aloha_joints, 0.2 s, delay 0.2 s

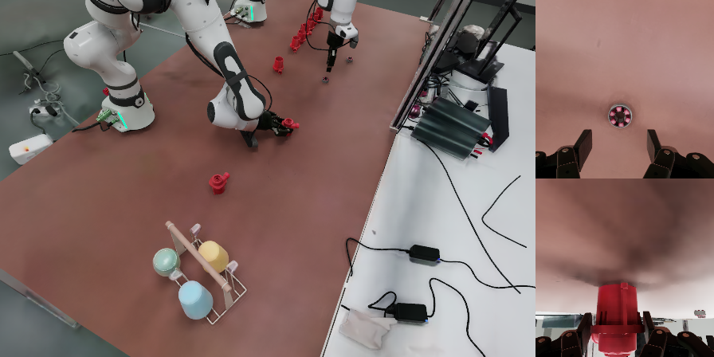R joints -2 33 15 -128 133 138 8, 575 -274 43, 55 68 -49, -78 63 -2, 59. L joints -34 40 0 -91 -1 131 -48, 595 161 88, 0 0 -100, 30 -95 0, 58. Camera 853 -1126 859, -22 56 -80, 89 44 6
[-0.589, 0.703, 0.006, -1.593, -0.025, 2.288, -0.841, 0.68, -0.038, 0.581, 0.266, -2.239, 2.326, 2.410, 0.147, 0.69]

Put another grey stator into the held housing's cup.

[-0.589, 0.788, 0.005, -1.585, -0.026, 2.365, -0.840, 0.69, -0.047, 0.475, 0.260, -2.302, 2.273, 2.337, 0.061, 0.22]
